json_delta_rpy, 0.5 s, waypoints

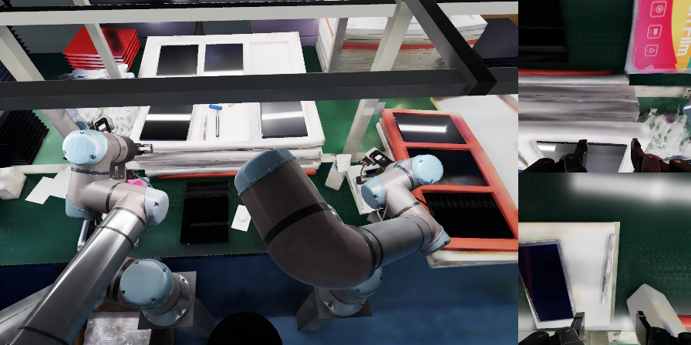R 339 -412 109, 47 9 -88, -9 99 6, 56. L 394 346 255, 61 0 -79, 0 100 0, 50. Camera -189 2 972, 56 -3 -83, -5 -100 1

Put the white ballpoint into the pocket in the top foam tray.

{"right": {"position": {"x": 7.3, "y": 2.0, "z": -83.9}, "rotation": {"roll": 0.0, "pitch": -0.1, "yaw": -4.1}, "grip": 0.25}, "left": {"position": {"x": -0.1, "y": 0.0, "z": -0.2}}}
